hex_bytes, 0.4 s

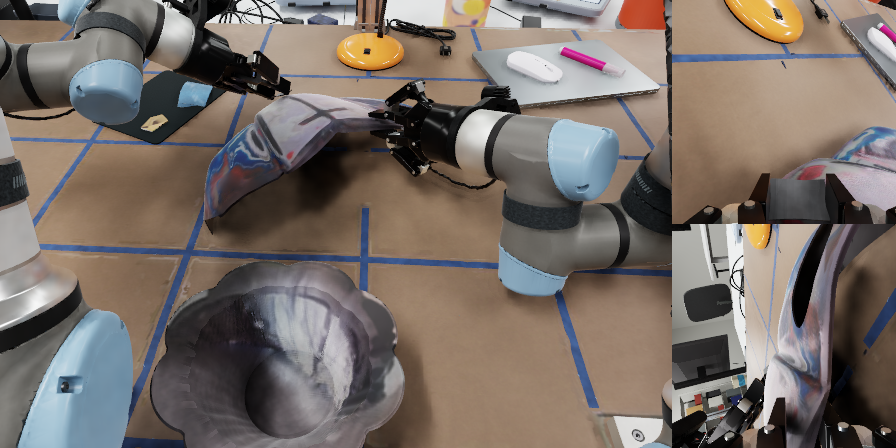R 61 394 572, -61 34 71, 13 93 -34, 22. L -103 412 697, 71 61 33, 69 -53 -50, 39. Camera 481, -1 73 68, 100 1 0

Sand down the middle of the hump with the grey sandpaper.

800800800800800800FF07ED8837D57CC7E97C2FFF
